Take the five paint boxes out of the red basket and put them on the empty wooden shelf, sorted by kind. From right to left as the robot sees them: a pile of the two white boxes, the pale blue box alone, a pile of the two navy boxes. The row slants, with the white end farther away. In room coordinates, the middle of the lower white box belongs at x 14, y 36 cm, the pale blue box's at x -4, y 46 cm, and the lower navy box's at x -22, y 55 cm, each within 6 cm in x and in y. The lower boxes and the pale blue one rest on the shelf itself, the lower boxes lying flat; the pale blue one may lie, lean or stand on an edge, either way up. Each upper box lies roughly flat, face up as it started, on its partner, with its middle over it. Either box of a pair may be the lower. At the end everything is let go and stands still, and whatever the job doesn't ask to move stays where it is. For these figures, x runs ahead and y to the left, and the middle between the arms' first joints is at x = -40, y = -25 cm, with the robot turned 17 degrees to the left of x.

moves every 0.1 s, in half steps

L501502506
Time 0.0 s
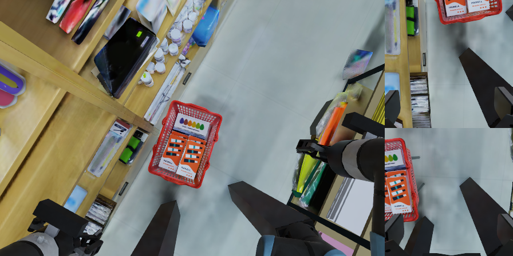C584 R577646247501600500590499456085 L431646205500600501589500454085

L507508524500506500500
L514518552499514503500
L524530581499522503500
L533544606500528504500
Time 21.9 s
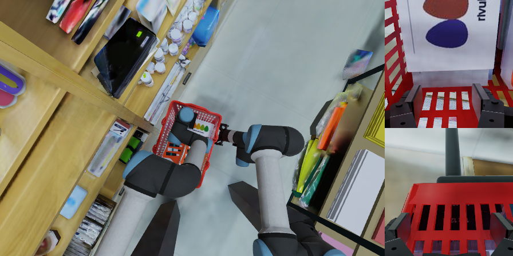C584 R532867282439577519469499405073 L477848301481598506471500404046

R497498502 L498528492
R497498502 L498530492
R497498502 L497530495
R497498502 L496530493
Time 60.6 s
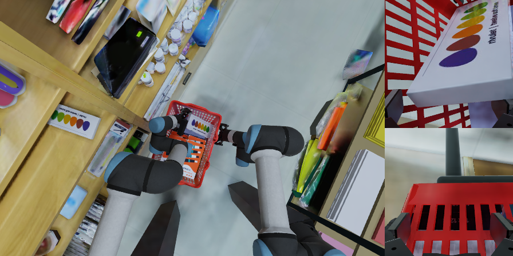C584 R532867282439577519469499405073 L494834301554581523464547420080

R496498500 L531482501514540508500
R497498502 L530482499514542508500
L529484497514542508500
L528484496514542508500
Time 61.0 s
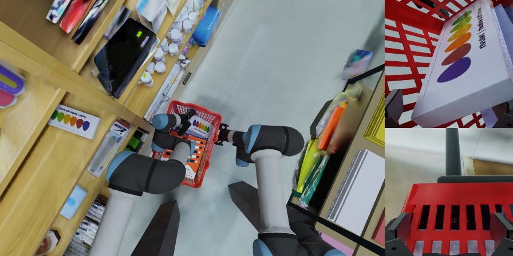C584 R532867282439577519469499405073 L499833299554583515442550436080

L527486494514542508500
L518488499509528504500
L515488498508526502500
L514486496508528502500
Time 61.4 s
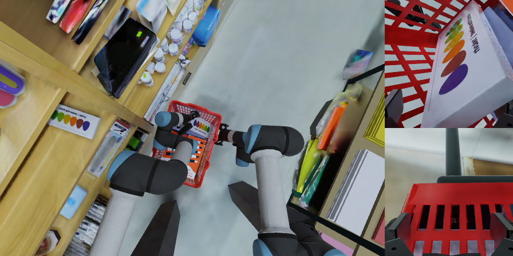C584 R532867282439577519469499405073 L502832297554584509429551451080

L514488496509528504500
L513486495509526504500
L510488494508526502500
L510486494508528502500
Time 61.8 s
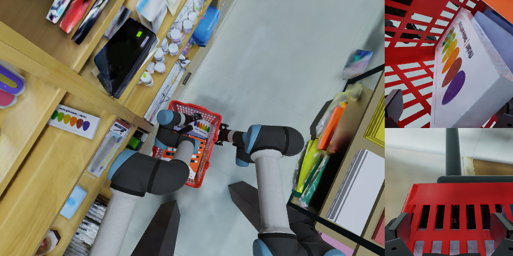C584 R532867282439577519469499405073 L504831295554584504421552467080

L509488495507528500500
L509486495507526500500
L509486495507526500500
L506488499505518501500
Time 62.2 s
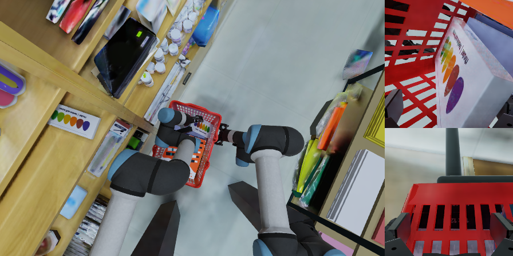C584 R532867282439577519469499405073 L505830294553585498417552482080

L504488500505518501492
L503488498505520501492
L503488498504522500492
L502490496504520500500
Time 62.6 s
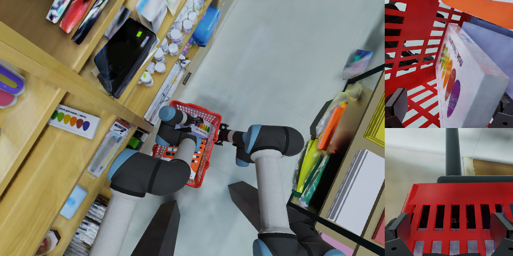C584 R532867282439577519469499405073 L506830292552585494415552493072

L502490499504514500500
L503490501504514500494
L503490501504514500494
L502490499504516500495
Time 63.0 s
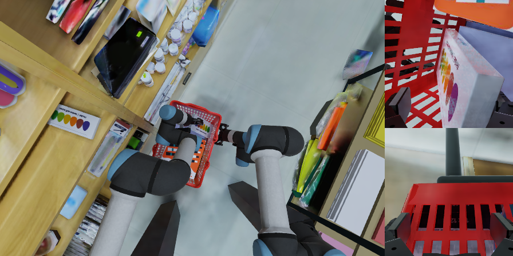C584 R532867282439577519469499405073 L506830291551585491414552502066

L500488500504516500500
L501488502503516498500
L501490502503514498500
L502490503503514498494
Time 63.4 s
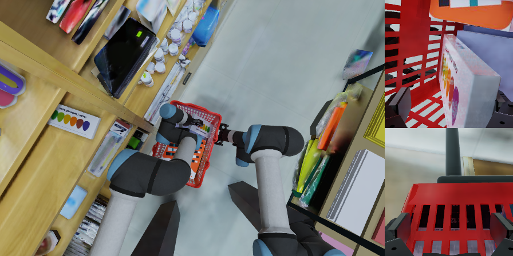C584 R532867282439577519469499405073 L506829290551585487415552510066

L499490503504514500494
L499488503506516499494
L499488503506516499500
L500490500503518498500
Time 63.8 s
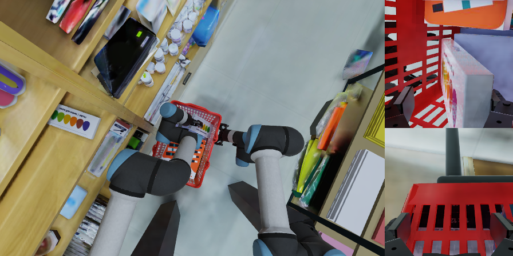C584 R532867282439577519469499405073 L505829289550585484417552520060

L499490503502512499500
L501490506502506499460
L501490509502500499460
L501490506502500499460
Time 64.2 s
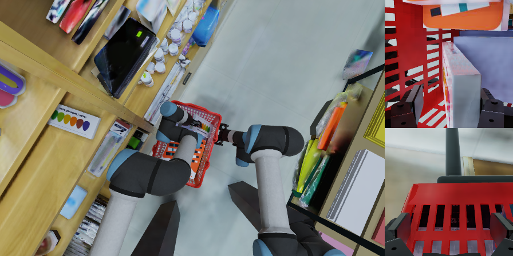C584 R532867282439577519469499405073 L505829289550585482418553523037

L501490506502500499460
L501492506503500501470
L501494506502500499480
L500496504502500499481
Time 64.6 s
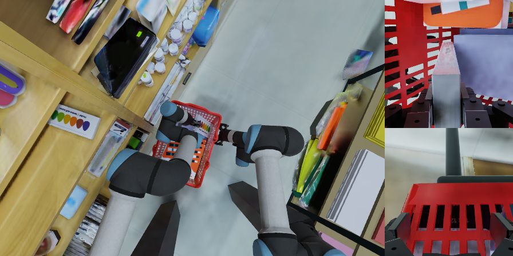C584 R532867282439577519469499405073 L505828289550585483418552523019

L501496502500500500481
L500498500500500500481
hold
hold
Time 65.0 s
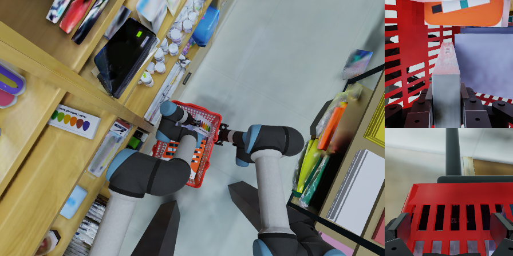C584 R532867282439577519469499405073 L505828290550585483418553523019

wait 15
L501496502
L498482508499496505490
L496458516496490509490
L493430527493484516490
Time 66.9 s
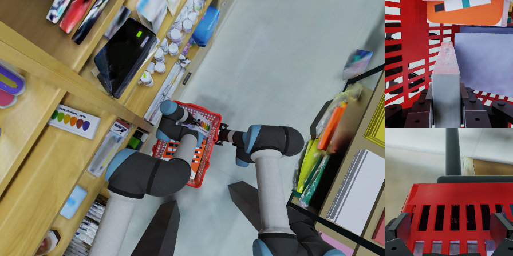C584 R532867282439577519469499405073 L505824291547587483416550520018

L489404534493480520490
L486380536492476526490
L480358534491470528490
L473340529492464530490
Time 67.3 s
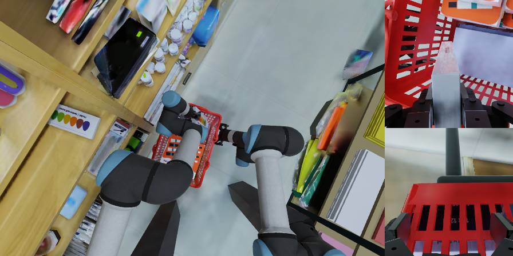C584 R532867282439577519469499405073 L502802297536592485407537503018

L465322523494460534490
L456306512496456537490
L448294498497454539490
L438286480500450539490
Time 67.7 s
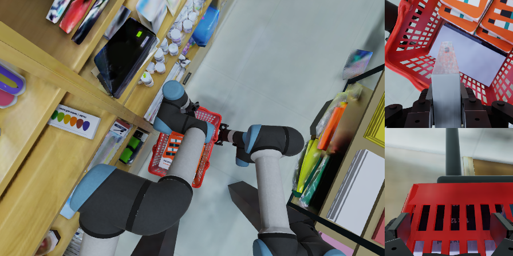C584 R532867282439577519469499405073 L493768298517598490404514475018

L429280465502448540490
L418278450507446540490
L409282435511446540490
L402288418516446539490
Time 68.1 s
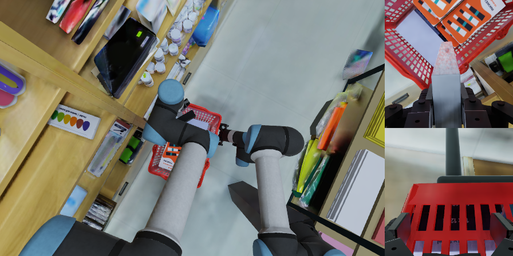C584 R532867282439577519469499405073 L478729288494600496417493444018

L395298406519446537490
L392312396521448536490
L388326389524450534490
L388342385528452532490
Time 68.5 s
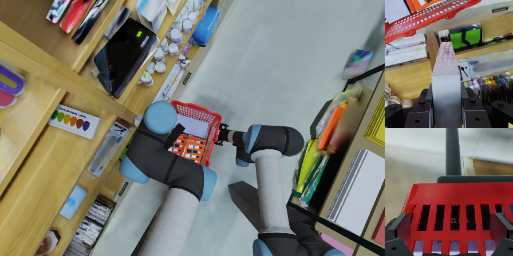C584 R532867282439577519469499405073 L458696269472596504442486420018

L388358385531454530490
L391378387532458528490
L396394391530462524490
L403412396531466521490
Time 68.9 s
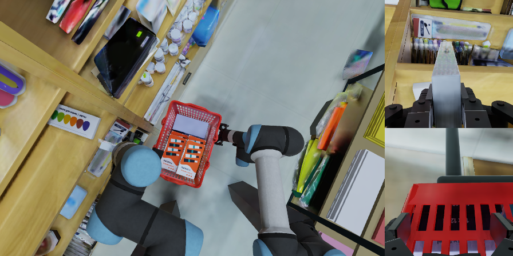C584 R532867282439577519469499405073 L439674249454588512467496406018

L412426407529470518490
L424442419526474517490
L434454434521478513490
L448466445520484511490
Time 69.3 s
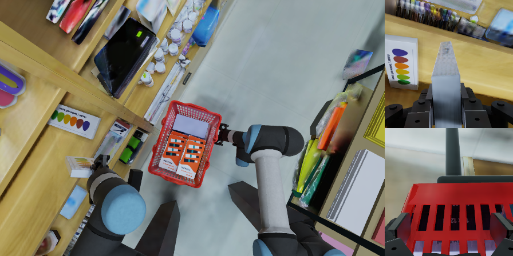C584 R532867282439577519469499405073 L426664235444581517482509402018

L461478460516488507490
L476486475510494506490
L490494490
L496496498
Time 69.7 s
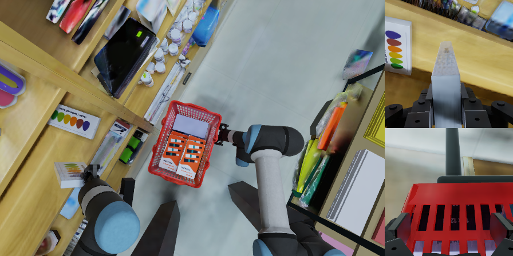C584 R532867282439577519469499405073 L422662230441578520486514402018

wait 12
L499502505503498501490
L497506523508492502490
L492512546517484506490
L488520571527476507490
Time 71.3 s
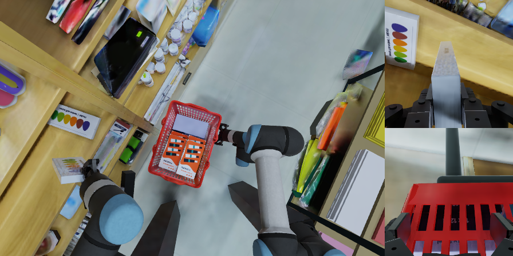C584 R532867282439577519469499405073 L421663236438575521491520403018

L482528589538470510490
L478536603548464512490
L472544608554460513490
L469552610558460513490
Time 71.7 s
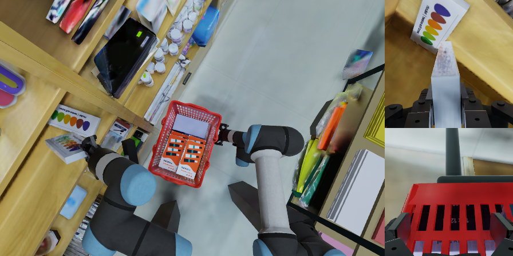C584 R532867282439577519469499405073 L417670254427563527510549413018

L461560605563460512490
L458568596568462514490
L455572581568464514490
L456574567567468512490
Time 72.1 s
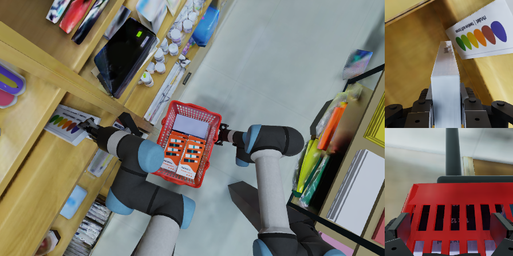C584 R532867282439577519469499405073 L409681271415544531521581445018

L455572551564472511490
L458568536559476510490
L463562524552480510490
L469554513543484507490
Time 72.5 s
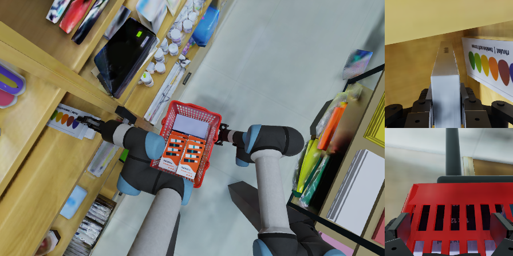C584 R532867282439577519469499405073 L402693277409527531521596480018

L476542507534490506490
L485526502521494504490
L491512501508498502490
L497504499
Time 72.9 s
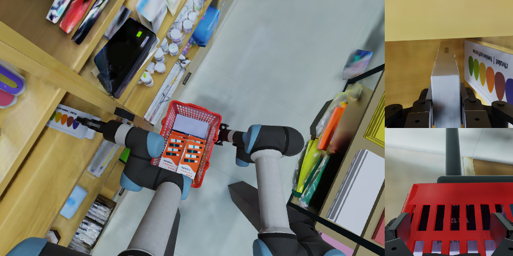C584 R532867282439577519469499405073 L400697278407521530520598493018

hold
hold
hold
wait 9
L497508499
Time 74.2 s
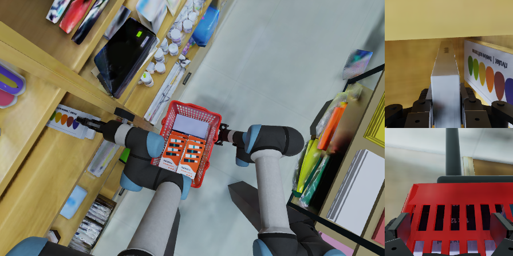C584 R532867282439577519469499405073 L399697278407521530520598493018

L496516500
L494522501
L494522501
L492520502
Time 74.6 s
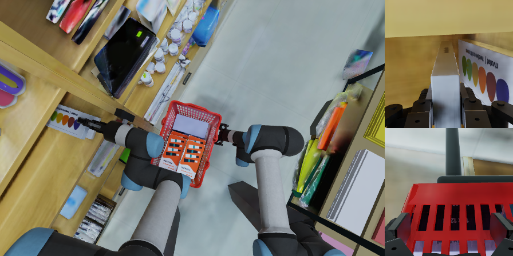C584 R532867282439577519469499405073 L398701278407521530519598493018

L493520504
L496514505
L499510503
L501506502
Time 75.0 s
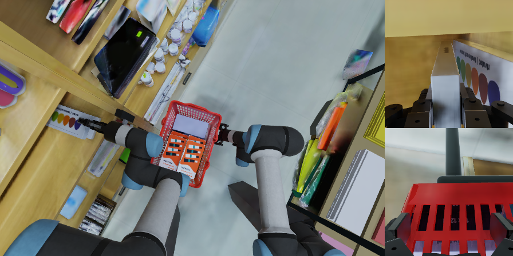C584 R532867282439577519469499405073 L398704278407521530519598492018

L501508502
L498502504499500494516
L494496506497500488516
L491494505495500480530
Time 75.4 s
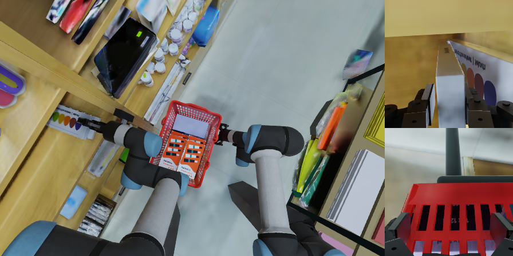C584 R532867282439577519469499405073 L397705278408526530524597491029

L491496505495500475524
L498502504493500472521
L505504501492500470509
L513504499493500476507
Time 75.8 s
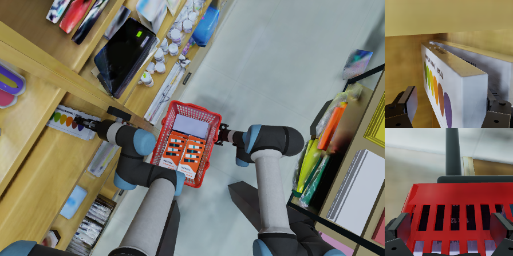C584 R532867282439577519469499405073 L397707278414542528540591486055

L518500499497500483500
L520498498499500491500
L521496497500500493500
L520494495
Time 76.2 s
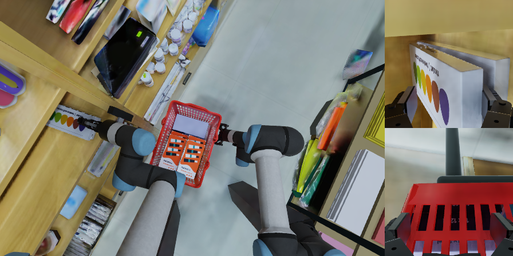C584 R532867282439577519469499405073 L400707277417548527546588484055

L520494495
L520494495
L520494495
L520492495
